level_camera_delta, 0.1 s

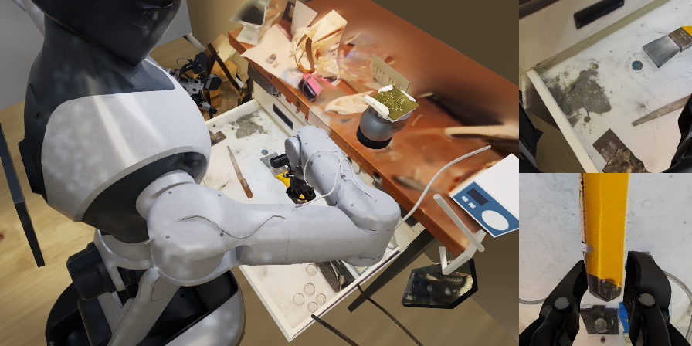R 131 875 508, 2 100 -5, 89 1 45, 32. L -129 738 819, 94 34 -3, -3 0 -100, 120. Camera 933, 0 82 57, 100 0 0

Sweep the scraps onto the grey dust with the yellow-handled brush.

R500512500501500500468 L500500500500500500501
